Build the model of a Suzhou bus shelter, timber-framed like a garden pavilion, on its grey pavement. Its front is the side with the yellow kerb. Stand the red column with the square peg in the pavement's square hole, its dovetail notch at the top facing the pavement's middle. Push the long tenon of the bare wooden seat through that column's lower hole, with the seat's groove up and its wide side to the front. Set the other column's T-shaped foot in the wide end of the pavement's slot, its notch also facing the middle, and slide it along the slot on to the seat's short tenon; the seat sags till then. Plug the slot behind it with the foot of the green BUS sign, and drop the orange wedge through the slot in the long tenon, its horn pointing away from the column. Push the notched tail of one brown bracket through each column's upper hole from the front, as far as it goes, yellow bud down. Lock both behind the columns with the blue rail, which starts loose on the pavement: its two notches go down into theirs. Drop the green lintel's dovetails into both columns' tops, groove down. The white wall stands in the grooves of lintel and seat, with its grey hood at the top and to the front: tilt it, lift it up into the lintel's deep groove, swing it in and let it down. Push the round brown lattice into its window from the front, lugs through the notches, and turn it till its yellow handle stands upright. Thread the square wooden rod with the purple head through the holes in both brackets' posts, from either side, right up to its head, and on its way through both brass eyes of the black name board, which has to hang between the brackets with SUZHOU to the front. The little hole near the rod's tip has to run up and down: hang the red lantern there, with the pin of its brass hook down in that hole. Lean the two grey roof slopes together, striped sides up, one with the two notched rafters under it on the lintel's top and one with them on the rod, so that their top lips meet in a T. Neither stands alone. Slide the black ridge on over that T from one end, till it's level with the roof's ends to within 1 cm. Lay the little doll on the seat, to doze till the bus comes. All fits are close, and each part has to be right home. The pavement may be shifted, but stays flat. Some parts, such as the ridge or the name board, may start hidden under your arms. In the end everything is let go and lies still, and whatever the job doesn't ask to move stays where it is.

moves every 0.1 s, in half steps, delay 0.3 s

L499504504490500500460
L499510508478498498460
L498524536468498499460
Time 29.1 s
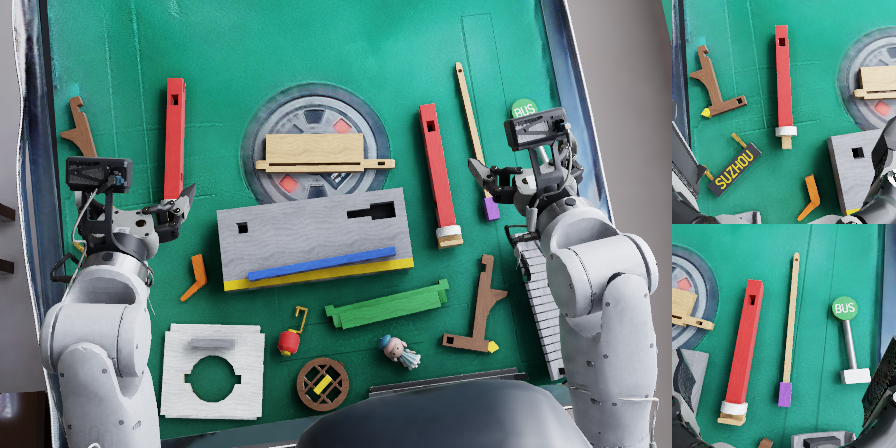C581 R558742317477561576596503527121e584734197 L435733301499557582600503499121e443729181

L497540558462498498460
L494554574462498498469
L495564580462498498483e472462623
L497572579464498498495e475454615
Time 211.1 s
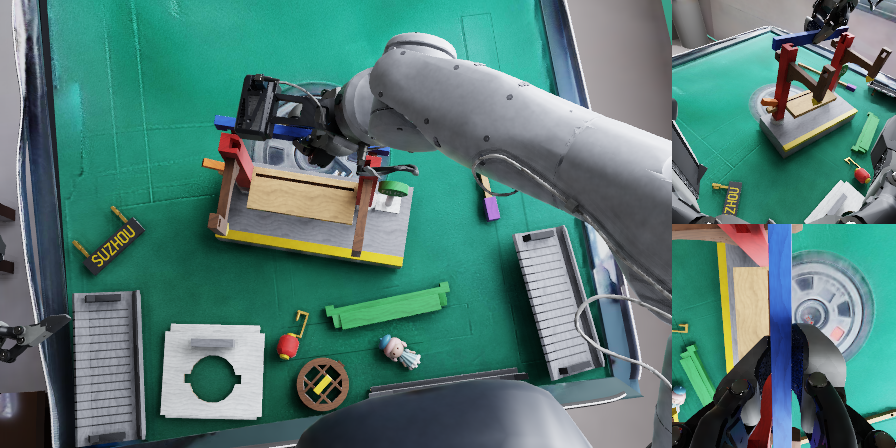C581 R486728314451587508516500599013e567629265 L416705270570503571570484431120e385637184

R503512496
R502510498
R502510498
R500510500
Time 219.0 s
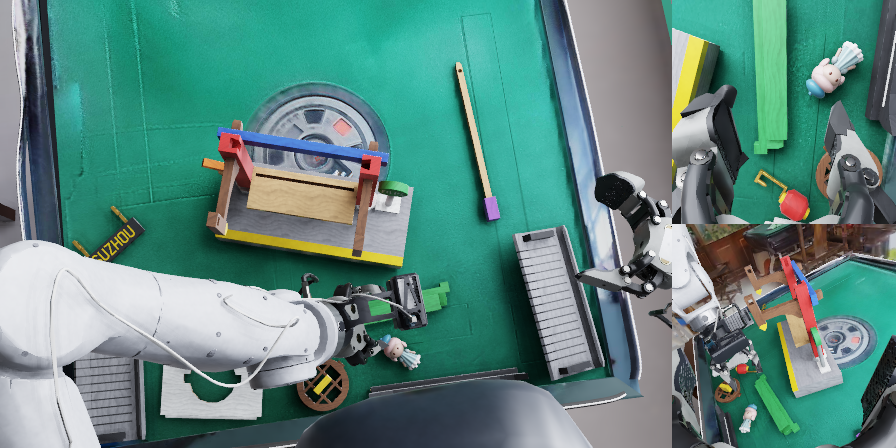C581 R564703284406500534533527590120e643645209 L515768259549586514520504402057e434650254

L505510505
hold
hold
L501502496
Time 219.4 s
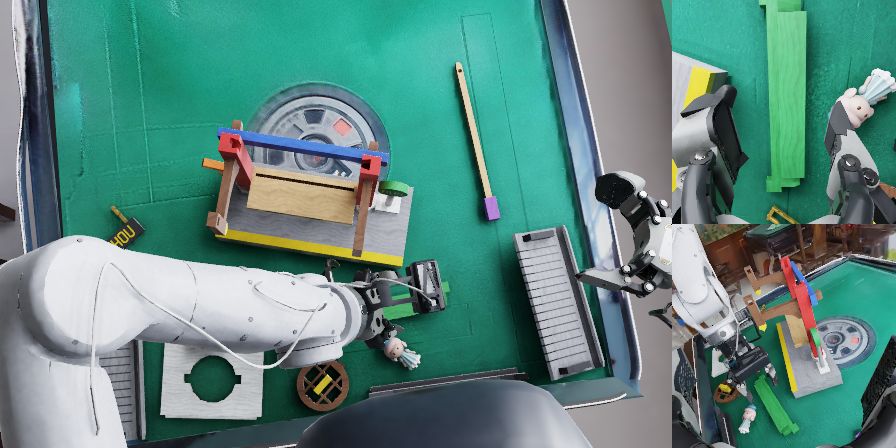C581 R564703284406500534533527590120e643645209 L519773263549586514520504402057e439657256

L501502496
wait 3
L510520500
L520536503
L518532503498500500500
L513526504
L511524506
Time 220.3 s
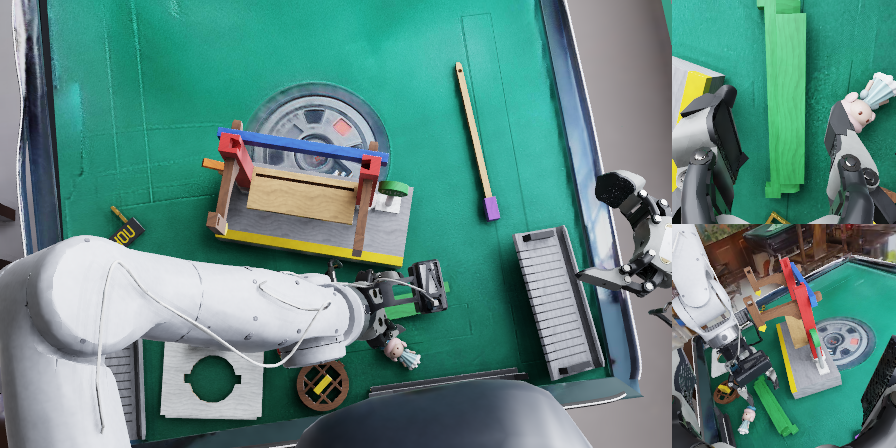C581 R564702284406500534533527591120e643645209 L522778263548586513520503402057e441660256

L512522504
L506516501
L504512503
L506514503
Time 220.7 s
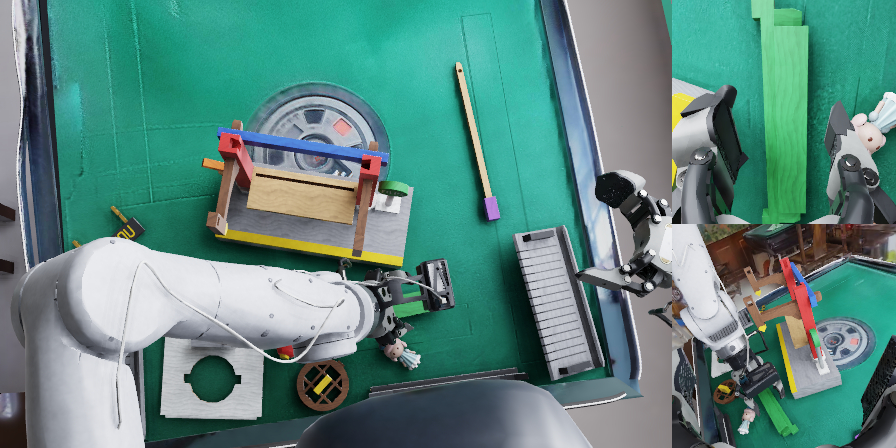C581 R564702284406500534533527591120e643645209 L524782264549586513520503402057e444664256

L508514503
L506514501e500520498
L506514503e498520498
L504508503498498500460
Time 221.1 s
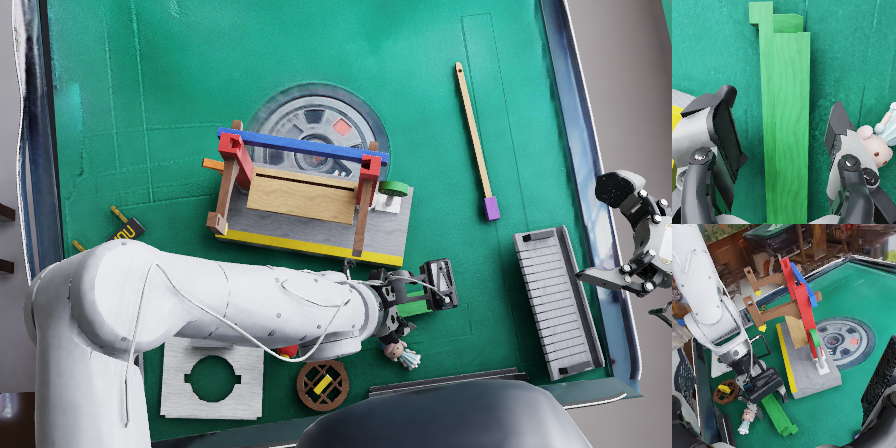C581 R564702284406500534533527591120e643646209 L526784264549586513520503402057e445667256

L500502502500498500460
L500500502500500500460
L498502500500500500466
L498502502500500500466
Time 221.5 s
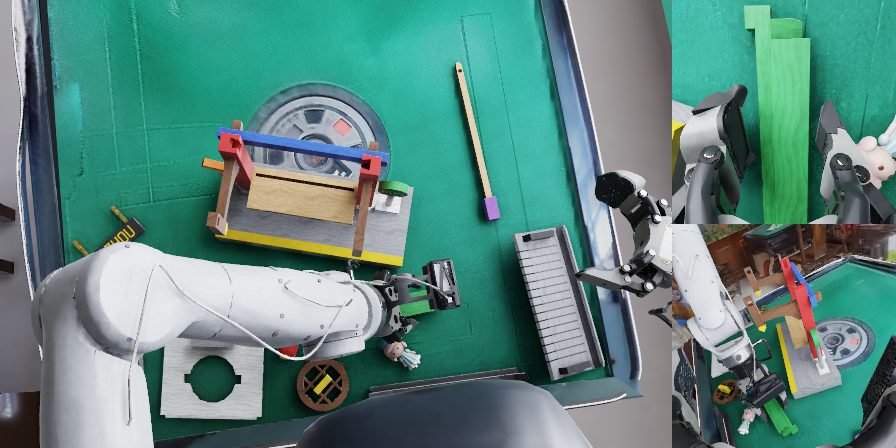C581 R564702284406500534533527591120e643646209 L526786264549586513521503402036e445669256

L498500502500500500466
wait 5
L500476502
L500450502
L501422504509498493490
L500410502518494489490
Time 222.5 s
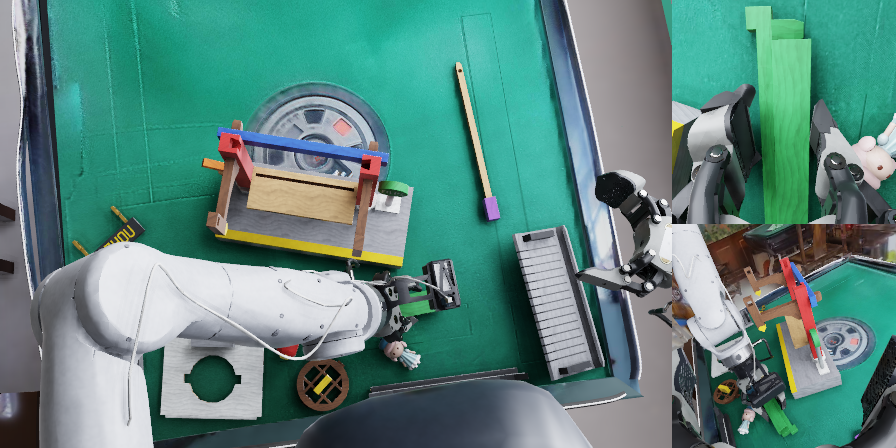C581 R564702284406500534533527591120e643646209 L526785264548587512520502402036e444667256

L494396489520496489490e441450488
L489382482520498491490e434442483
L483374483516504488490
L480374485514512486490
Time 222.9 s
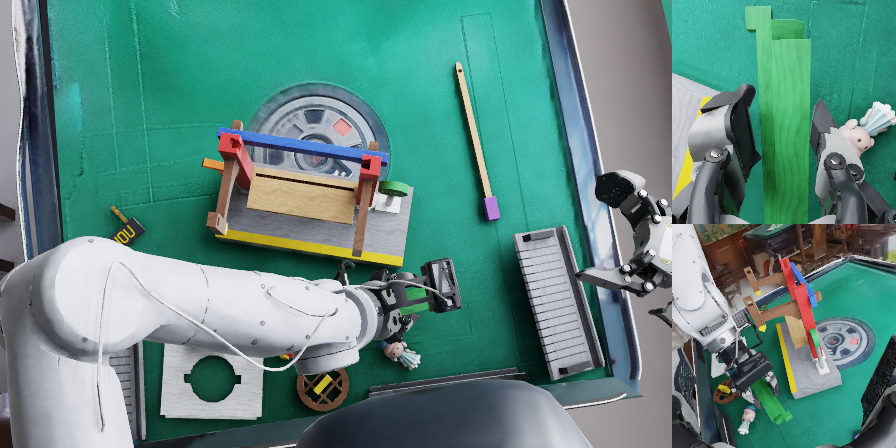C581 R564702284406500534533527591120e643646209 L525764263553581524524513404036e435656254

L472376495515518480490
L470376497514524476490e394444428
L458382509519524469490e379468407
L456380519523524457490
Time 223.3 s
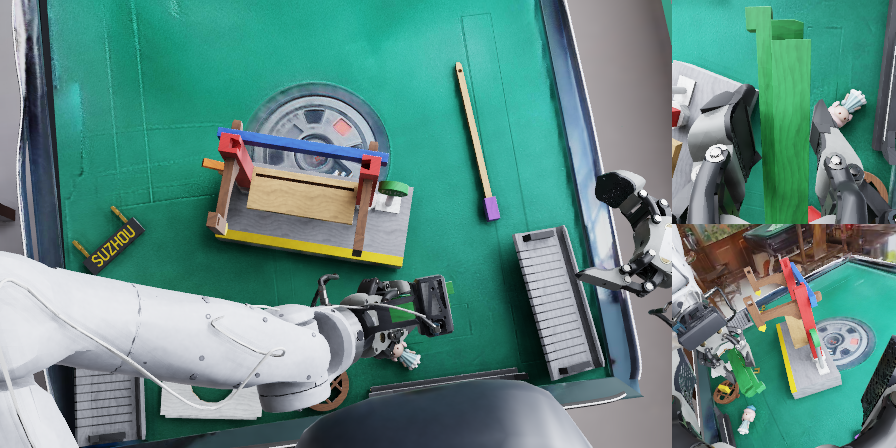C581 R564702284406500534533527591120e643646209 L521742260563573526517519403036e421645247

L448396530532518453490
L446406544541510450490
L447432552547498459490
L450450559554486466490e459558453
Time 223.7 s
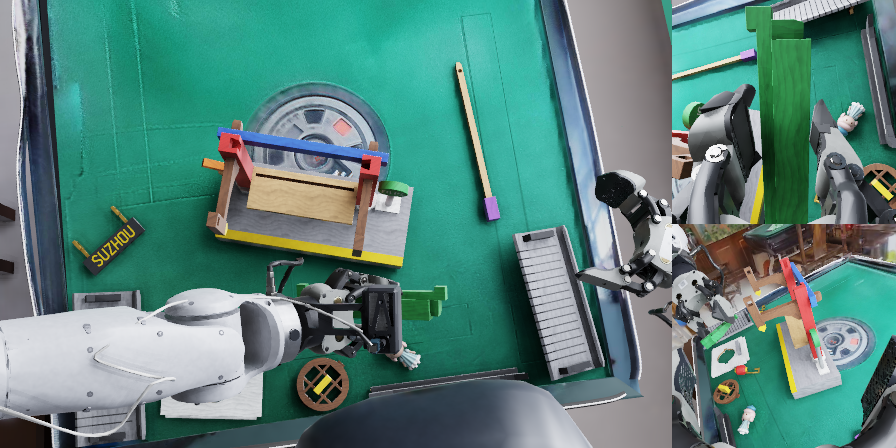C581 R564702284406500534533527591120e643646209 L514718263586547522506533406036e401641231

L460470556558478479490e474556473
L464482561558472491490
L472496558556470507490
L476504561554468517490
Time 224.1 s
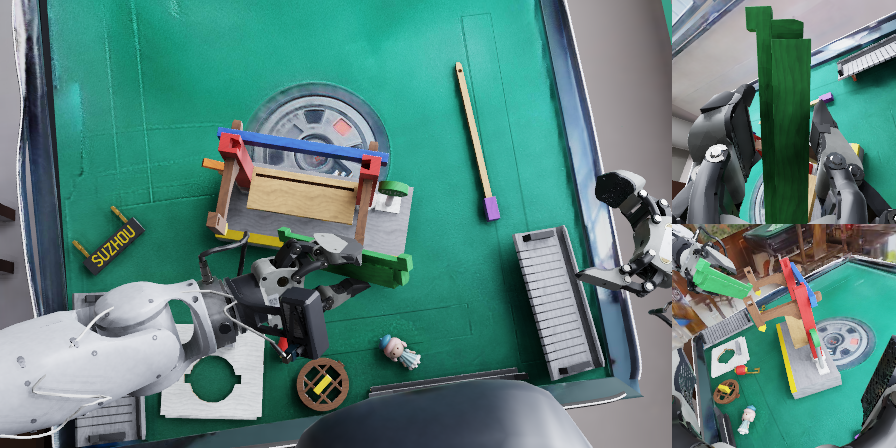C581 R564702284406500534533527591120e643646209 L503705276590509543526569432036e392648221

L483512556547470524490
L485516556540472527490e518522529
L486522559537474532490e514532525
L483526568537472534490
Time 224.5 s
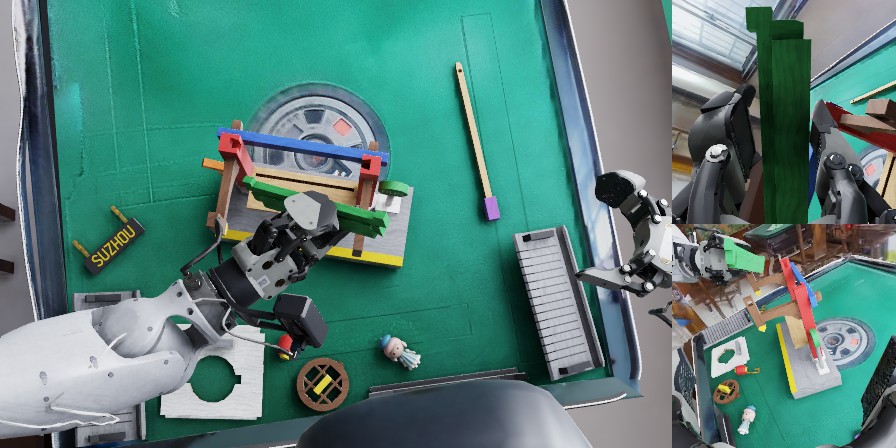C581 R564702284406500534533527591120e643646209 L498705288578499563528590467036e393653224

L490532561529480531490
L495538556522486526490e522540526
L499536540514492514490e510548512
L500532524508496503490
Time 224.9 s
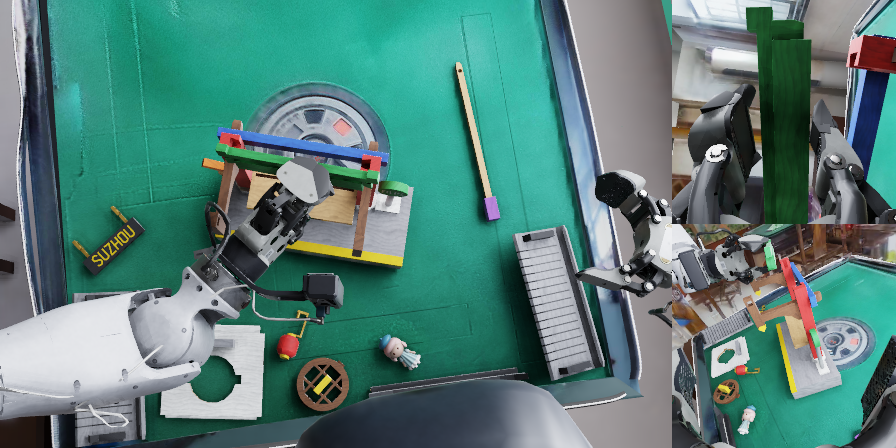C581 R564702284406500534533527591120e643646209 L494710301566499575508600495036e398658231

L502518511
L501506504
hold
hold
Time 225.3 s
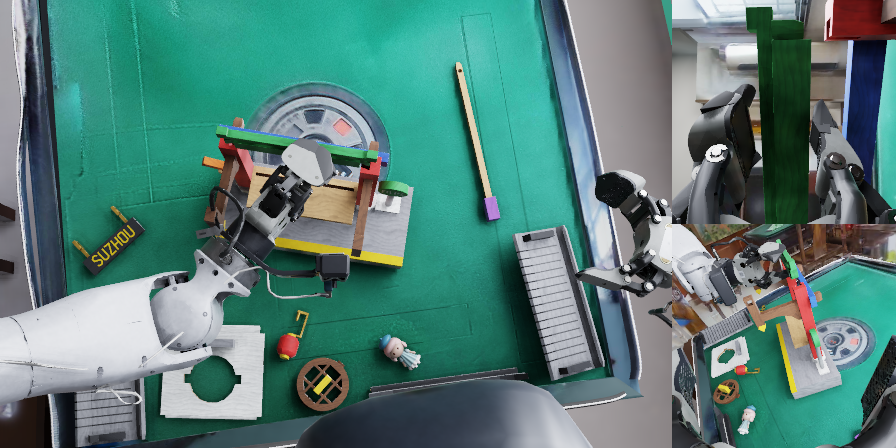C581 R564702284406500534533527591120e643646209 L494716306563498578500600502036e401663234

L502506502500502500490
L502512502502504500490
L499514504
L497514504e494524489
L497512504e490526484
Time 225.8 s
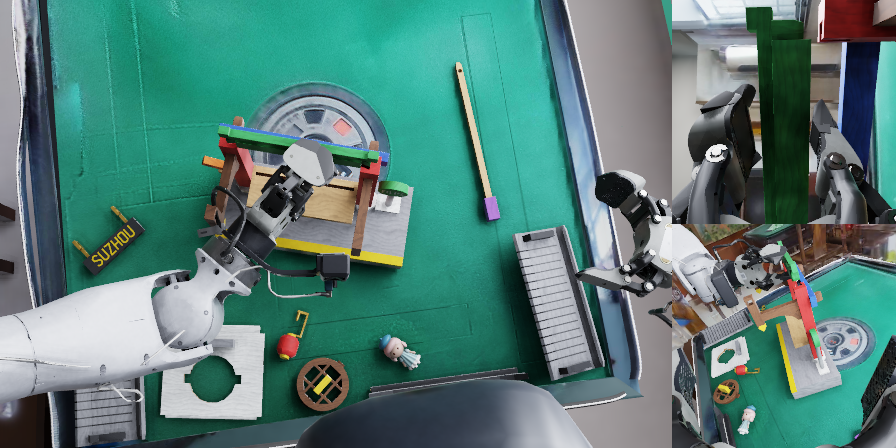C581 R564702284406500534533527591120e643646209 L495717306565497576501600503036e401664234

L495512503
L495514503
L496518501
L496518501
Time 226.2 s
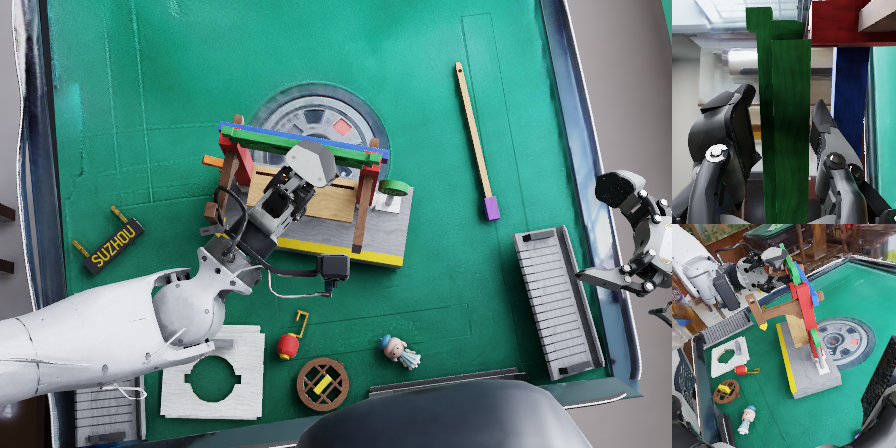C581 R564702284406500534533527591120e643646209 L495718306565496576501600504036e401668233

L496518501e494516489
L496518499e494516489
L494518499
L494518499
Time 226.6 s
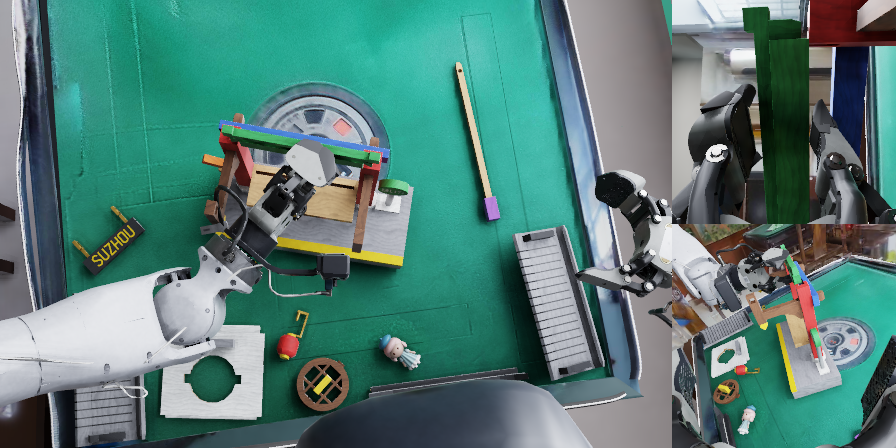C581 R564702284406500534533527591120e643646209 L495718307565495576502600505035e400669233

L494518499
L494518499
L494518499
L494518499
L494518499
L494518499
L494518499
L494518499
L494518499
L494512499
L494508499495498503490
L494502501497498506490
L494498501497498506490
L495498503
